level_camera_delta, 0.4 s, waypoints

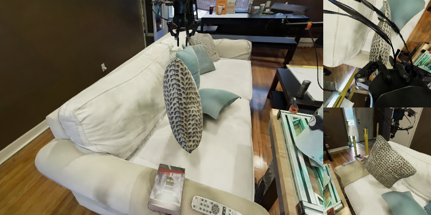R 82 210 779, -2 100 -8, 100 1 -5, 33. Camera 961, -2 58 82, 100 4 0

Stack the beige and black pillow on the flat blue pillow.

R500500500500500500467
